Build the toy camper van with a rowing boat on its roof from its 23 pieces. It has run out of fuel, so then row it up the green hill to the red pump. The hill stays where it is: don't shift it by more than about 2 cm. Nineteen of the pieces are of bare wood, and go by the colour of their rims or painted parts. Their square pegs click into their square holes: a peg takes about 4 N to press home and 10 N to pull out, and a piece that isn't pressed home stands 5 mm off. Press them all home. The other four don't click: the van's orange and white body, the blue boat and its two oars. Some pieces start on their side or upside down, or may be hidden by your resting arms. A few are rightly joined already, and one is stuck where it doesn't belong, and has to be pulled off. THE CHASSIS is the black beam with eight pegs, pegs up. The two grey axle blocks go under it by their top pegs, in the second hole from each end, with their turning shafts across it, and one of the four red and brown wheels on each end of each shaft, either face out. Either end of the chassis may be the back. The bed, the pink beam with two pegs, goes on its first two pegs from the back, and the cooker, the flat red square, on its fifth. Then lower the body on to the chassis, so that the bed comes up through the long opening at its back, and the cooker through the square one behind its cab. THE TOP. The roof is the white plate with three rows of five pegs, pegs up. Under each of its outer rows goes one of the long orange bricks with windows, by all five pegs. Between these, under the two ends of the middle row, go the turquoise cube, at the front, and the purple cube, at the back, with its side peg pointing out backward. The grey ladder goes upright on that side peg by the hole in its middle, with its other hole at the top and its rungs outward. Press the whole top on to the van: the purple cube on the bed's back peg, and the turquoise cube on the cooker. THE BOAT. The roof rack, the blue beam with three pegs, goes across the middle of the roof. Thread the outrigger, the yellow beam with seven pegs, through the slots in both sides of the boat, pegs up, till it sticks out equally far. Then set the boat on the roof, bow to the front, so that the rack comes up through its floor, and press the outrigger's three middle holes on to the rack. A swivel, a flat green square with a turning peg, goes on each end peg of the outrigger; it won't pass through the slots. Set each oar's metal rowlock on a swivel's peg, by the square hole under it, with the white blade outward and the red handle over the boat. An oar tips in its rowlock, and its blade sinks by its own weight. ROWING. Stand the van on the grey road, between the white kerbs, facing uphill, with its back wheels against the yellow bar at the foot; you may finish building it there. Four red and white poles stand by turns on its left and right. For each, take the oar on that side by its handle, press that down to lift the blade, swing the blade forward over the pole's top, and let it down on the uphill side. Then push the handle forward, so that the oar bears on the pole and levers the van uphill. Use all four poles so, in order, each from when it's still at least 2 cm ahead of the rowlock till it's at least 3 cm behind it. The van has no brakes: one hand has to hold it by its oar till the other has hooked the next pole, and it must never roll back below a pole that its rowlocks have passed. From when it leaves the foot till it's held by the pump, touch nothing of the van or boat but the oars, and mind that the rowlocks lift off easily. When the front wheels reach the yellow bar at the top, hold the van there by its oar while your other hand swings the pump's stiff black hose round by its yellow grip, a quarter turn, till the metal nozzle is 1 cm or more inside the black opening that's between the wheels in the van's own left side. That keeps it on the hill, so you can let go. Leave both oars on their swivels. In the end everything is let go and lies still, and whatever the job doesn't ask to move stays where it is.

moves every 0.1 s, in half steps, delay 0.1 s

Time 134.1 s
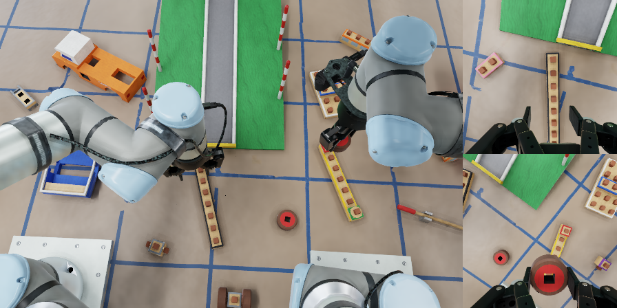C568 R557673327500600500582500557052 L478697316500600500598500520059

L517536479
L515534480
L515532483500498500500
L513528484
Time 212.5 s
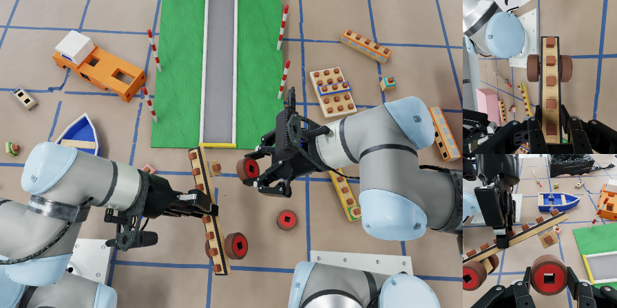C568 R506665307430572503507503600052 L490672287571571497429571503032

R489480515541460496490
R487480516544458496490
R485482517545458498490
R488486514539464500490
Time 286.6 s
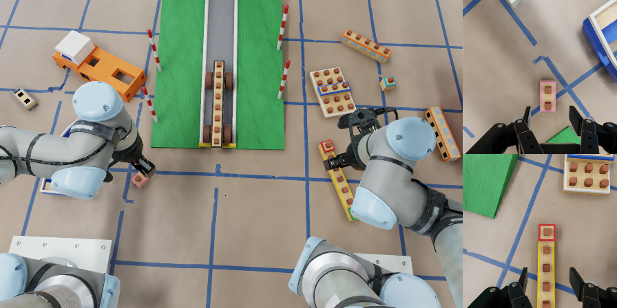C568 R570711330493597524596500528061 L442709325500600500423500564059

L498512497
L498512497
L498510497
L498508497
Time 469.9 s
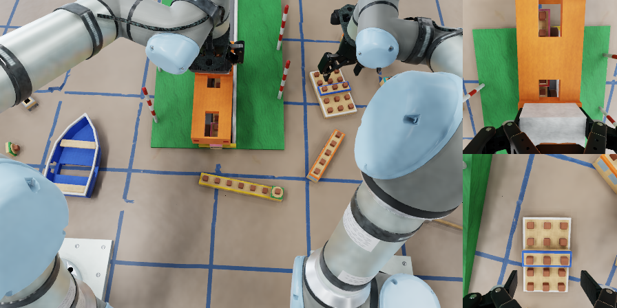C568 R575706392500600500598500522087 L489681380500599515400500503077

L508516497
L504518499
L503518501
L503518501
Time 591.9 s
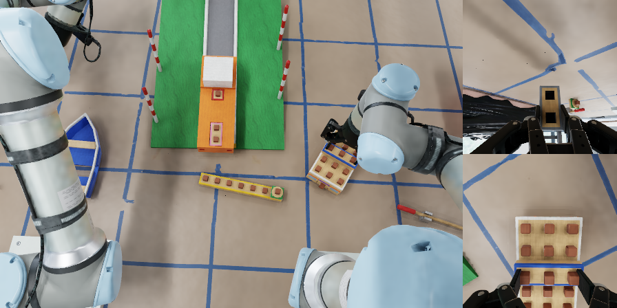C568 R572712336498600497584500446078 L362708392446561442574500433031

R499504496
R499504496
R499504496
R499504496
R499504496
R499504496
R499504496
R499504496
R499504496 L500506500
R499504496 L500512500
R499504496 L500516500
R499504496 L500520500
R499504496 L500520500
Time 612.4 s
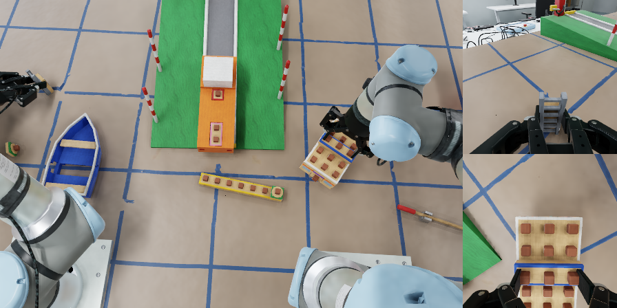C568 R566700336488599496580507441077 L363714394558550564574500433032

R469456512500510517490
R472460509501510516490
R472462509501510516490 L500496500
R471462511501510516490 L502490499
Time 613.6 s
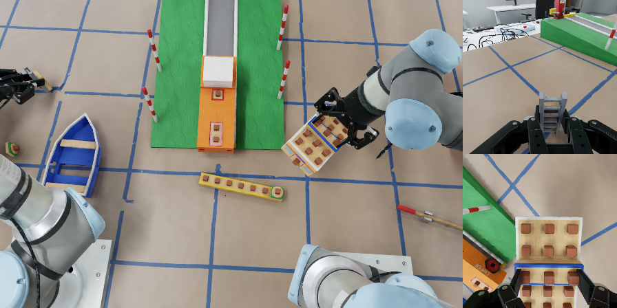C568 R554688339467594500569524431077 L363710394558550564574500433032

R469462512503510518490 L519460489492498498490
R468462513503512518490 L521456488490498500490
R466462511503512518490 L521456488489496498490
R474468508503510515490 L518464490492498498490
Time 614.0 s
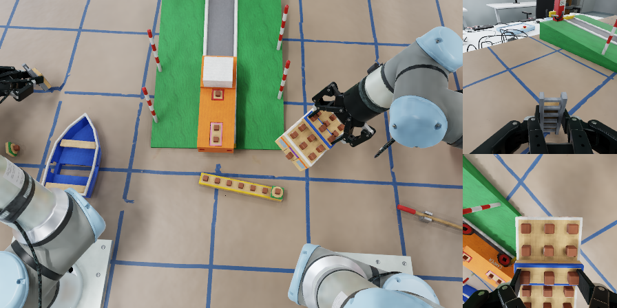C568 R551684340461592502564529429077 L365706392558552563575497434032

R475470510502508513490 L519466489492496498490
R477472509504508512490 L521466488492496498490
R477472509504508512490 L524464486489496498490
R475470510505510514490 L526462485488496496490
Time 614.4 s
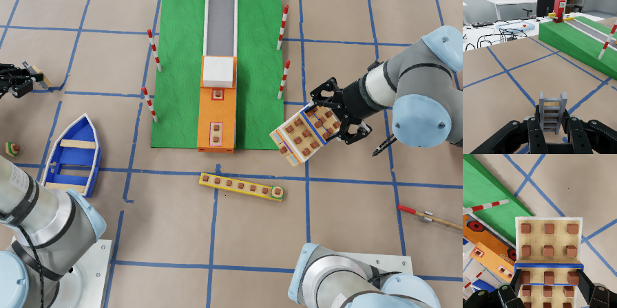C568 R547680341455589504559533427077 L367702391557554562576494435032

R475470510505510514490 L527460483486496497490
R474470508503510515490 L527460483486496497490
R474472508503510515490 L527460483486496497490
R475474505503508515490 L526462485486496497490
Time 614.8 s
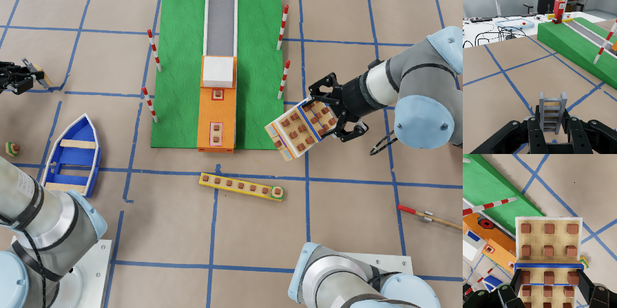C568 R544677342451587507555538425077 L370697389557556560577490437032

R474474508503508515490 L526462485486496497490
R473474507505508514490 L527462483486496497490
R473474507505508514490 L529462485486496497490
R473474507505510514490 L529462485488496496490
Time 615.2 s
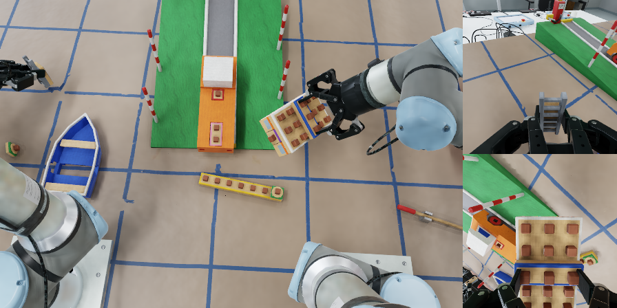C568 R541674343446583510550542424077 L374693387557559558578485439032

R473474507505510514490 L529460485488496496490
R474474508505510514490 L530460484488496496490
R474474508505510514490 L529460482486496497490
R476474507504508512490 L527462483486496497490
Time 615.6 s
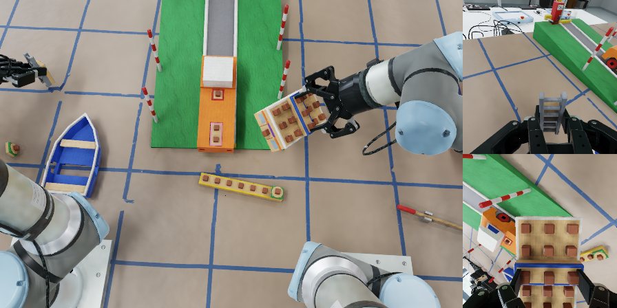C568 R538671344441580514544546423077 L377689385557561555579481441032

R476476507504508512490 L527462483486496497490
R476476507505508514490 L527462483486496497490
R474476508505510514490 L529462485486496497490
R474474508505510514490 L530462484485496496490
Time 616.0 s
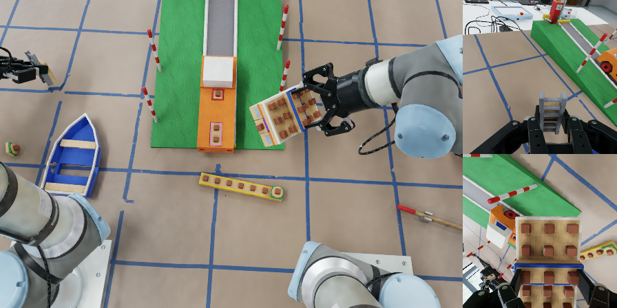C568 R535669345438576517539549422077 L380684383556564553579476444032

R474474508505510514490 L530462484485494496490
R474474508505510514490 L530462484485494496490
R474474508505510514490 L529462482485494496490
R474476508505508514490 L529464482488496496490
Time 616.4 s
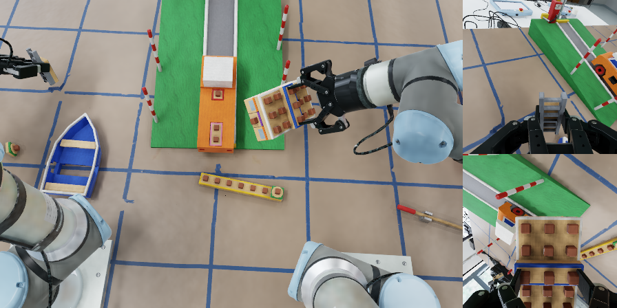C568 R532666346434572521533553422077 L384680381557566550580471447032

R474476508506508513490 L529464482488496496490
R473476507506508513490 L530464484487496495490
R473476507506508513490 L530462484485496496490
R473476507507508514490 L530462484485496496490
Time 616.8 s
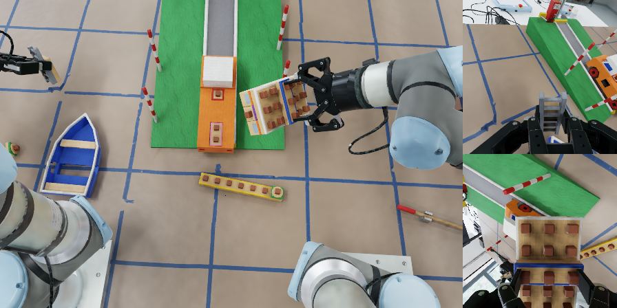C568 R529663347431568525527556422077 L387676379557567547580467451032

R473474507507508514490 L532462483485494496490
R471474508507510514490 L532462483485494496490
R471474508506510513490 L532462483485494496490
R473476507506508513490 L530464484487496495490
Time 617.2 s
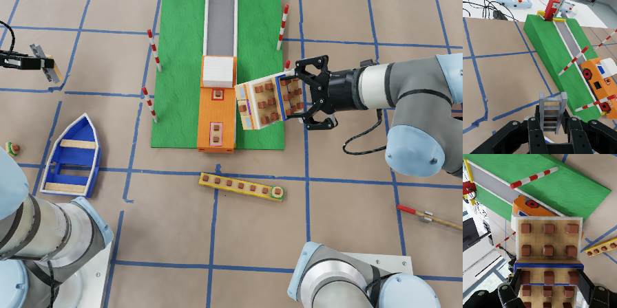C568 R526660347429564529521560423077 L391672377557569544581462455032

R473476507506508513490 L529464482487496495490
R473476507506508513490 L529464482487496495490
R473476507506508513490 L530464484487496495490
R473476507506508513490 L532462483485496496490
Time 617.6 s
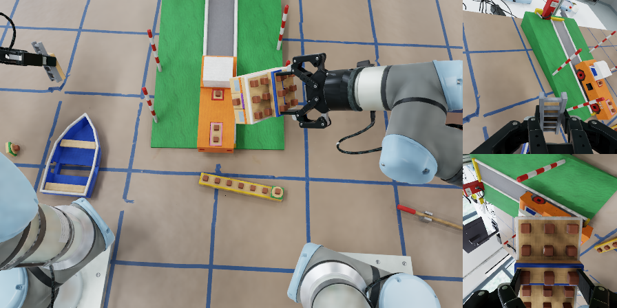C568 R523658348427559533515562423077 L395668375558570541580457458032

R473476507507510514490 L532462483485494496490
R471476508507510514490 L532462483484494494490
R471476508507510514490 L532462483484494494490
R473476507506508513490 L532464483487496495490
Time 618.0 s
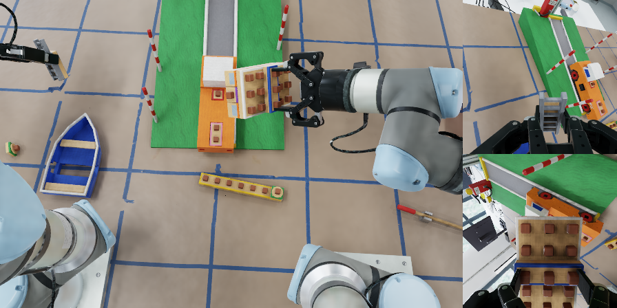C568 R519655349425554538509565425077 L398664373559572537580453463032

R473476507508508511490 L532464483487496495490
R473476507508508511490 L532464483487496495490
R473478507508508511490 L532464483487496495490
R471478508509508513490 L532464483485494493490
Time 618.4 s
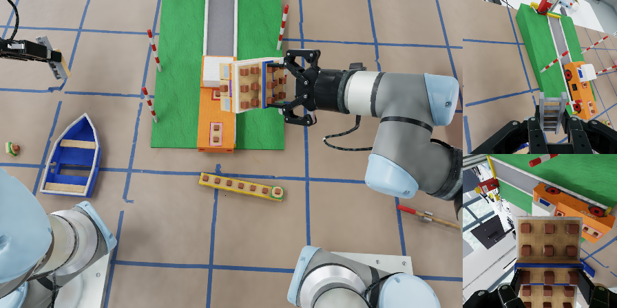C568 R516652350424549542503568427077 L402660371560572534580449468032

R470478506509508513490 L532464483485494493490
R470476506507508514490 L533464482485494493490
R470476506507508514490 L533464482485496493490
R473478507506508513490 L532466483487496495490
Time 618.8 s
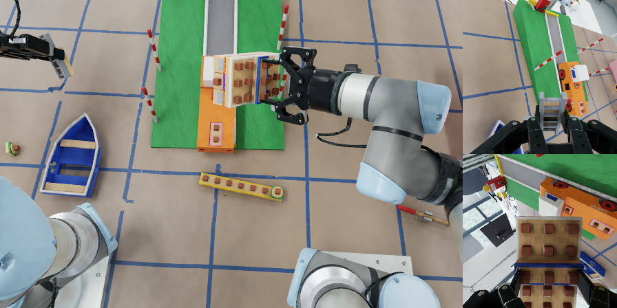C568 R513650351423543547497570429077 L406656369562572531579445473032

R473478507508508511490 L532466483487496495490
R473478507508508511490 L532464483487496495490
R472478505508508511490 L532464483487496495490
R470478506508508511490 L532464483485496493490
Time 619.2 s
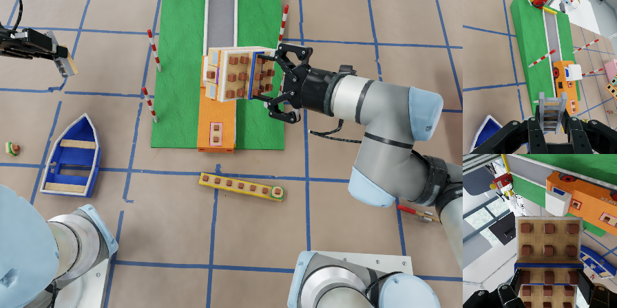C568 R510647352423538551491572431077 L410652367563573528578441477032

R470478506508508511490 L533464482485494493490
R471480508508510511490 L533464482485494493490
R471480508509510513490 L533464482485494493490
R473480507508508511490 L532466483487496495490
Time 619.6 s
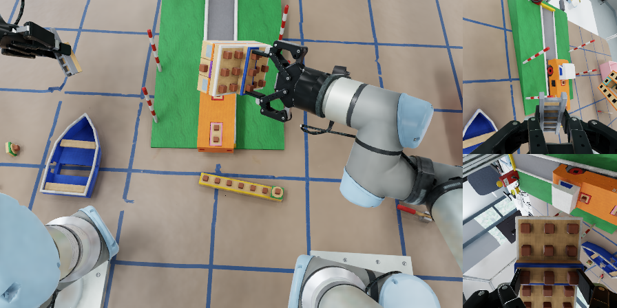C568 R506645353423533555485574434077 L414648365564572525576438483032

R473480507510508510490 L533466484487496495490
R473480507510508510490 L533464484487496495490
R471480508510508510490 L535464483485496493490
R471480508511510512490 L535464483487496492490
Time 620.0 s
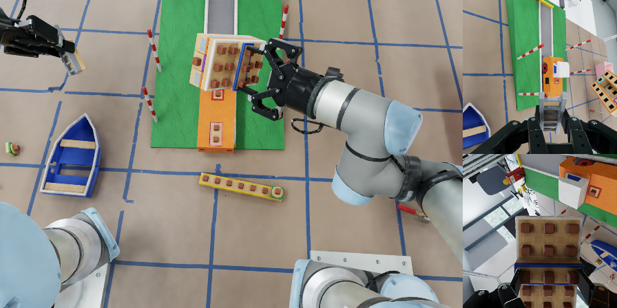C568 R503643354423527558479575438077 L417644363566572522575435488032

R470478509511510512490 L536464482487494492490
R470478509511510512490 L536464482487494492490
R470478509511508512490 L536464482487494492490
R471478508510508510490 L535466483487496492490
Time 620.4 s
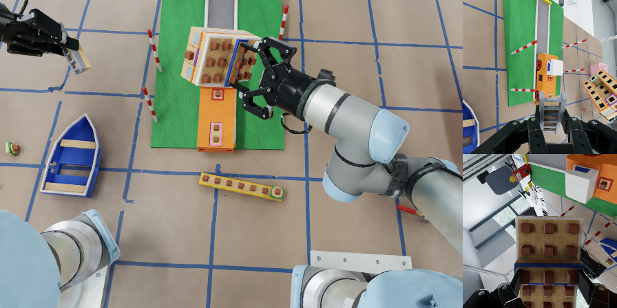C568 R499641355425521562473577442077 L422640361568571519573432494032

R471478508510508510490 L535466483487496492490
R470478509510508510490 L535466483488496494490
R471480511510508510490 L535466483488496494490
R471480511510508510490 L535464483488496494490
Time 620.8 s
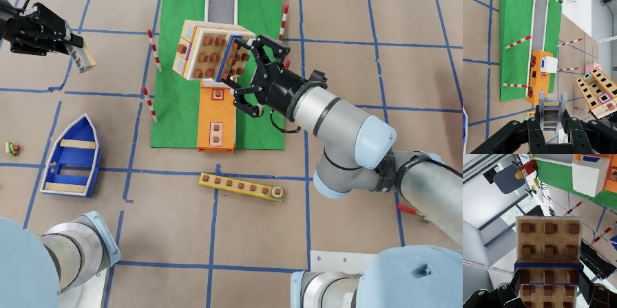C568 R496638356426515566468578446077 L426636359570570517571429499032

R469480512511510512490 L536464485487496492490
R468480510512510511490 L537464484487494492490
R468480510512510511490 L537464484487494492490
R470482509511508509490 L536466485487494492490
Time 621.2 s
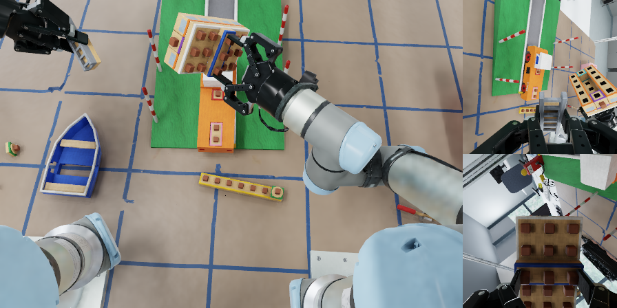C568 R492636357428510569463578450077 L430632358572568514569427504032

R470484509511508509490 L536468485488496494490
R470486509510508510490 L536468485488496494490
R470486509511508509490 L537468484488496494490
R470488509511508509490 L537468484487496492490
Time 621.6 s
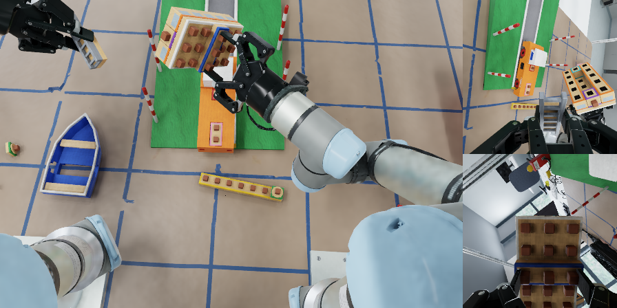C568 R489635358430504572458579455077 L434629356573567512566426509032

R470488509511508509490 L539466485487496492490
R470488509511508509490 L539466485487496492490
R470488509511508509490 L539466485489496491490
R472490509510508510490 L537470487490496492490
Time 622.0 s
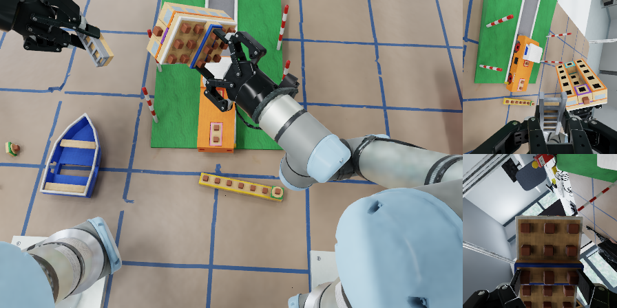C568 R485634359433498574454579460077 L438625354575565510564424515032

R474494508510508510490 L537472487490496492490
R479498508508508509490 L535474488490496492490
R480502506509506506490 L534476489491496494490
R482504505509506506490 L530478491491496494490
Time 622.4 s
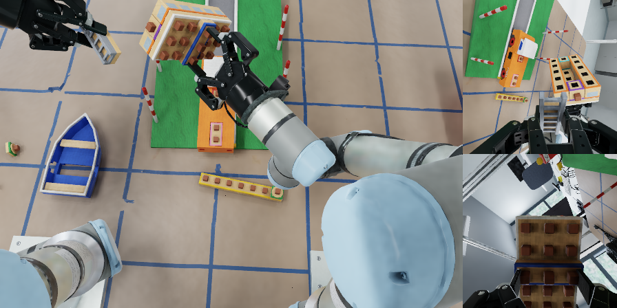C568 R482633360435493576450579465077 L443622353577563508561423519032

R485504506508506504490 L529480492492496496490
R486504505506504505490 L527482493494496495490
R488504504505504504490 L524484493494498495490
R488502504505504504490 L523486494495498496490
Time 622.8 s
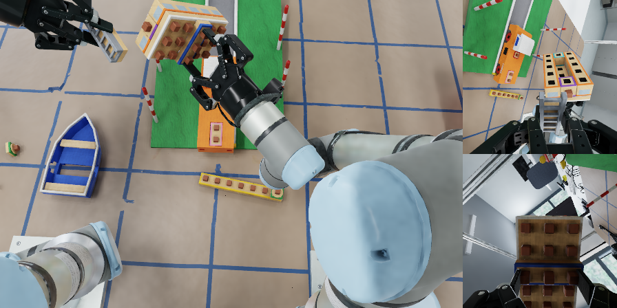C568 R480634361437489577447579468077 L446620352579561507559422523032

R491502504505504504490 L520486494495498496490
R491502504505504504490 L518488495495498496490
R492502503505502504490 L517488496
R494500502 L512490496
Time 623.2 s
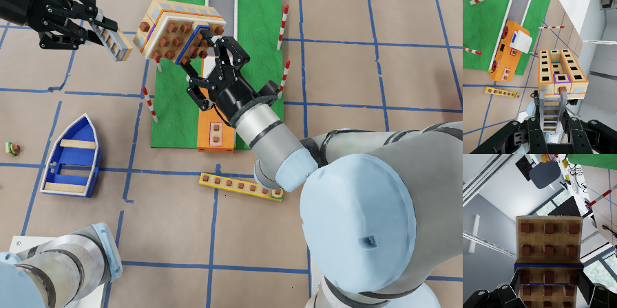C568 R479635361439487578446579470077 L448618351580560506557422525032

R494502502 L512494499
R497504502 L510496500
R497506502 L510496500
R497506502 L510498500499500498490
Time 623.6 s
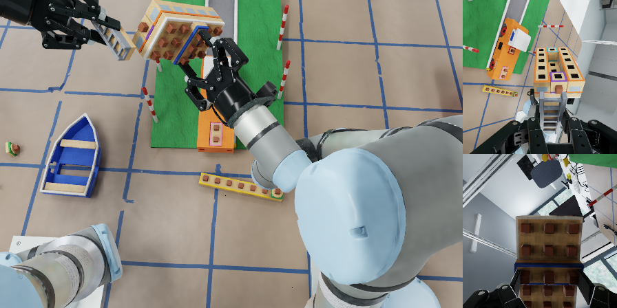C568 R478635361439485578445578471077 L450618351580560506556422526032

R497506502 L510498500
R498506501 L510498500
R498506501 L508500502
R498506501 L508500502
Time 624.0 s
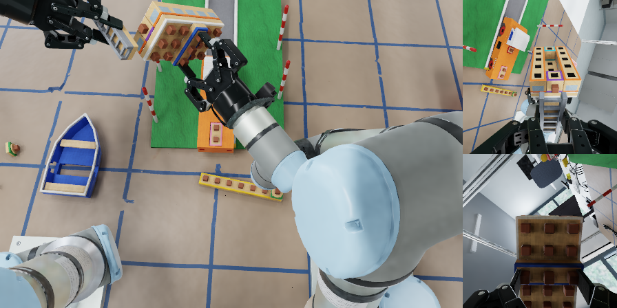C568 R478636361439485578445578471077 L451617351580559506556421527032

R498506501 L508500502
R498506501 L508500502
R498506501 L508500502
R498504501 L508500502
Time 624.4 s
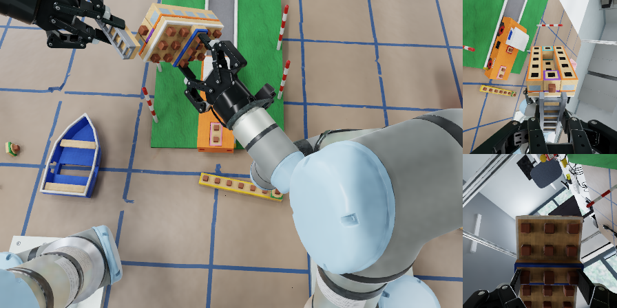C568 R478637361439485578445578471077 L452617351580559506556421527032

R497504502 L508500502499498498490
R497504502 L508500502
L506500501
L506500501
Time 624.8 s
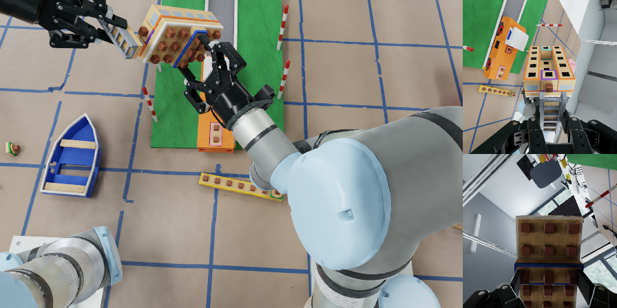C568 R477638361439485578445578471077 L453618351581559506555421527032

hold
hold
hold
hold
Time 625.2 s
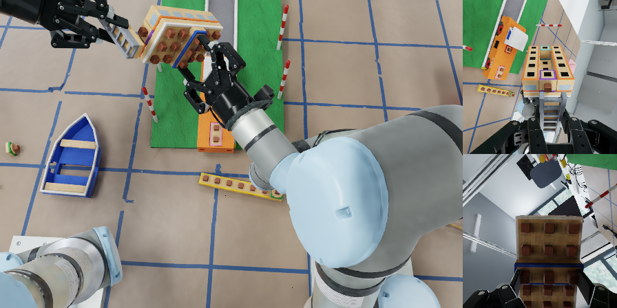C568 R477638361439485578445578472077 L453618352581559506555421528032

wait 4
L502502503
L505506507498502501490
L506508508
L507510510
L507510510497502499490
L507508510
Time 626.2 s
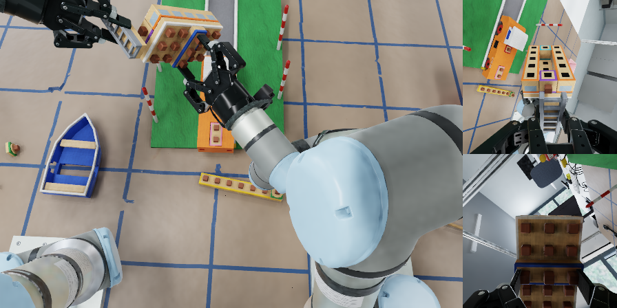C568 R477638361439485578445578472077 L454618352581559505555421528032

L505508511
L504506509
L504506509
L505506507
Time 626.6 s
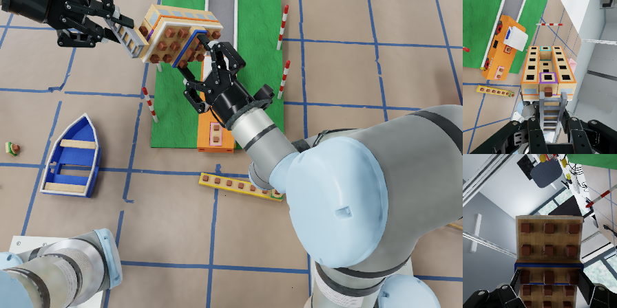C568 R477638361439485578445578472077 L455619353581559505555421528032

L505506507
L505508507
L505508507
L505508507
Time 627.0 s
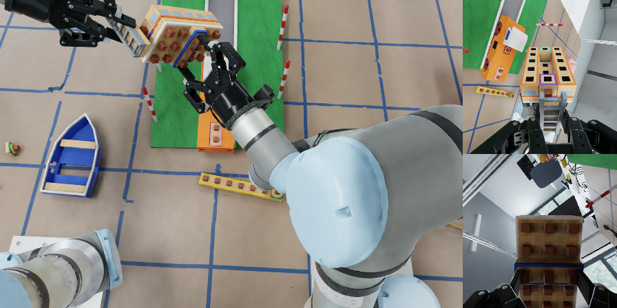C568 R477638361439485578445578472077 L455620354581559505555421528032

L505506507
L505506507
L505506507
L505506507
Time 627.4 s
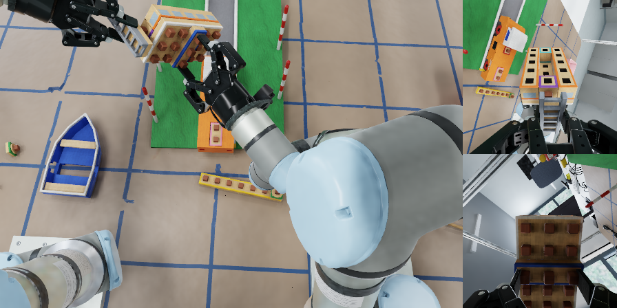C568 R477638361439485578445578472077 L456620354581559505555421528032

L505508504
L503506505
L502506503
L501504502
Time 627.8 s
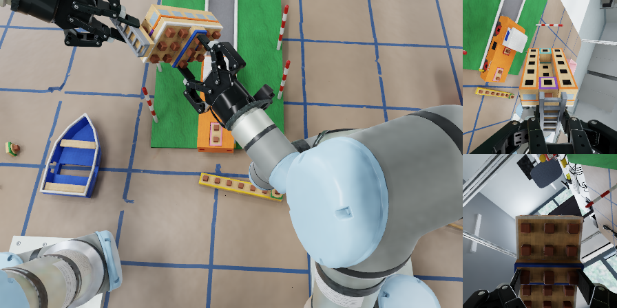C568 R477638361439485578445578472077 L457621355581559505555421528032

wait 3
L499502503500502500490
L501504504
L501504504
L503504505
L503504505
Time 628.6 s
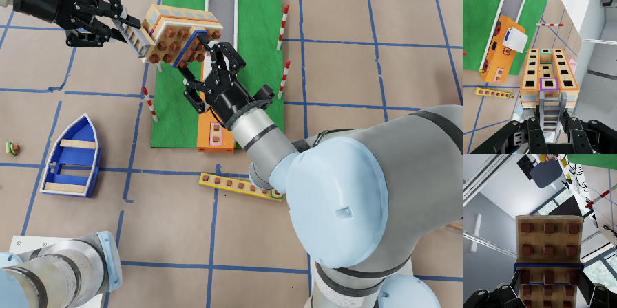C568 R477638361439485578445578472077 L457622355581558504555421528032

L503504505
L503504505
L503504505
L505504504
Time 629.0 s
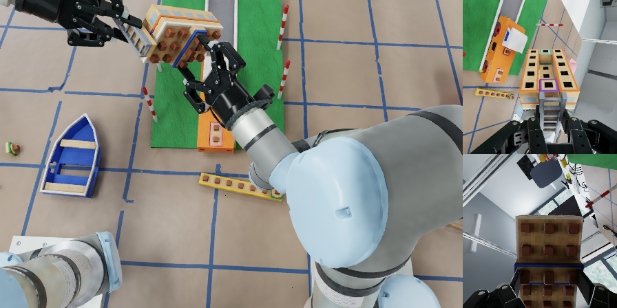C568 R477638361439485578445578472077 L457622356581559504556421527032

L505506504
L505506504
L505506504
L504506502
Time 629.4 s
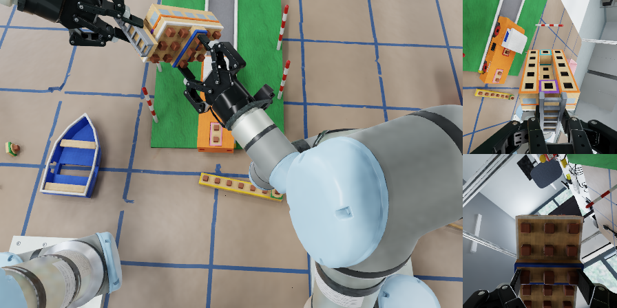C568 R477638362439485578445578472077 L458622356581559504555421527032

L503504501
L503504501
L502504499
hold
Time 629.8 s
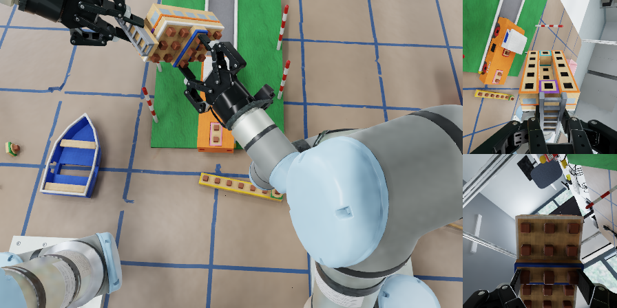C568 R477638362439485578445578472077 L458623357581559504555421527032

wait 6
L496498498
L494494495
L491492494
L490488492
L491490494
L492490496
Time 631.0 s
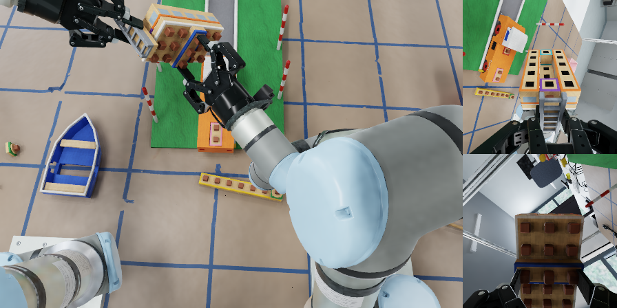C568 R477638361439485578445578472077 L458622356581558503555421528032

L494494499
L497494499
L497496499
L497496499
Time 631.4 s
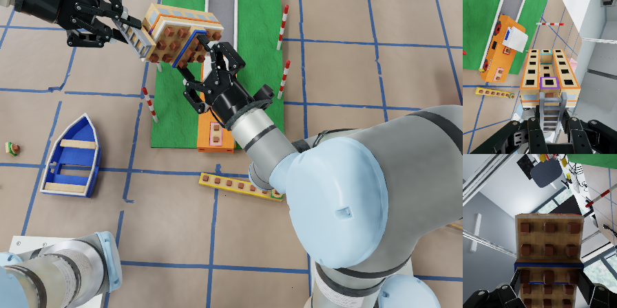C568 R477638361439485578445578472077 L457622355581558504555421528032

L498496501
L498496501
L498496501
L498496501
L498496501
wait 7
L500502500497502499490
L499502503
L499502503496504498490
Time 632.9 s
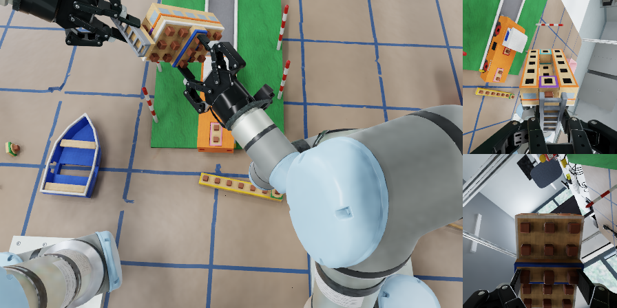C568 R477638361439485578445578472077 L457621355581559504556421527032

L501504504496506498490
L501502504495506496490
L501502504493506497490
L501502504493506497490
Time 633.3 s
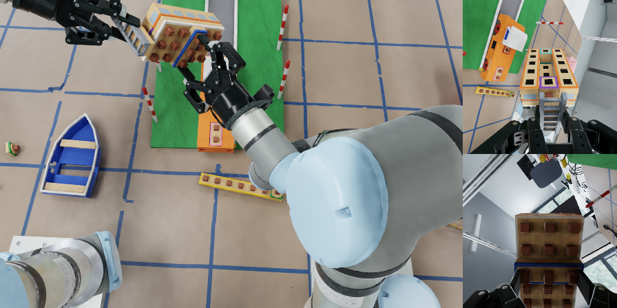C568 R477638361439485578445578472077 L457621356581558502555421527032

L501502504494506499490
L502504506496504498490
L502504506
L503504505
